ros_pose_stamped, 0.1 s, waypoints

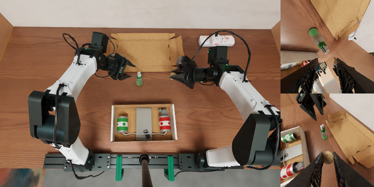R 369 -128 163, 26 78 -57, 95 -33 -1, 26. L 394 63 150, 12 -73 -67, 73 -39 56, 49. Camera 65 30 790, 32 -1 -95, 0 -100 1
right_pose: {position: {x: 0.3685, y: -0.1277, z: 0.1635}, orientation: {x: -0.723, y: -0.513, z: -0.374, w: 0.272}}
right_gripper: {position: 0.0261}
left_pose: {position: {x: 0.3937, y: 0.0625, z: 0.1500}, orientation: {x: 0.827, y: 0.389, z: -0.113, w: 0.390}}
left_gripper: {position: 0.0488}

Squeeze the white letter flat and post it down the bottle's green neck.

right_pose: {position: {x: 0.3684, y: -0.1277, z: 0.1633}, orientation: {x: -0.722, y: -0.516, z: -0.373, w: 0.270}}
right_gripper: {position: 0.0151}
left_pose: {position: {x: 0.3877, y: 0.0685, z: 0.1600}, orientation: {x: 0.861, y: 0.291, z: -0.023, w: 0.416}}
left_gripper: {position: 0.0545}
